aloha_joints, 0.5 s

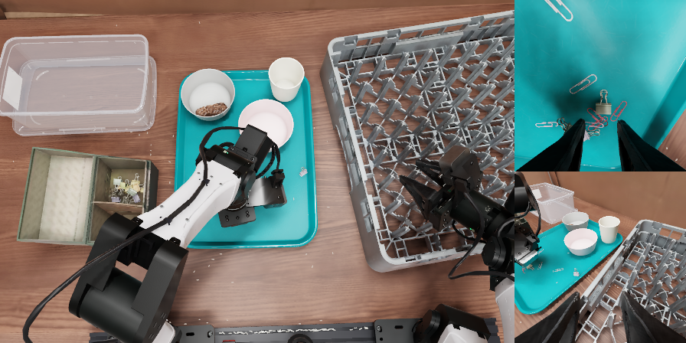R joints -21 53 30 -22 -55 -37, 272 -206 204, 69 60 -40, 65 -76 -2, 39. L joints -30 102 60 -48 -2 50, 259 107 45, -1 1 -100, -98 -19 0, 31. Camera 61 61 906, 30 0 -95, -3 -100 -1
[-0.527, 1.785, 1.041, -0.835, -0.027, 0.865, 0.34, -0.370, 0.930, 0.525, -0.375, -0.957, -0.642, 0.42]

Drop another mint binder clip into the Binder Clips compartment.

[-0.538, 1.822, 1.005, -0.770, -0.024, 0.882, 0.34, -0.370, 0.930, 0.525, -0.375, -0.957, -0.642, 0.43]
